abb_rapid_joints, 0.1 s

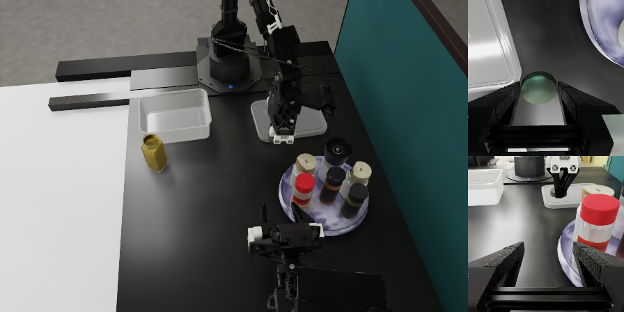R joints -13 10 69 -10 -70 1, 48 -93 91, 5 99 -13, 100 -5 0, 58. L joints 16 6 24 -1 62 -68, 88 129 70, -1 2 -100, -11 -99 -2, 41. Camera -98 -466 815, 7 59 -81, 99 -12 0
T_ROB_R: MoveAbsJ [-12.7,9.7,68.9,-9.7,-70.5,1.3], vmax, fine, tool0;
T_ROB_R: g_MoveTo 57.7;
T_ROB_L: MoveAbsJ [15.6,5.9,23.7,-0.5,62.3,-68.4], vmax, fine, tool0;
T_ROB_L: g_MoveTo 41.1;

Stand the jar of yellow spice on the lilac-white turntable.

T_ROB_R: MoveAbsJ [-13.0,9.7,67.6,-16.2,-69.8,2.9], vmax, fine, tool0;
T_ROB_R: g_MoveTo 58.5;
T_ROB_L: MoveAbsJ [12.0,2.4,21.6,-0.6,66.4,-74.6], vmax, fine, tool0;
T_ROB_L: g_MoveTo 0.0;
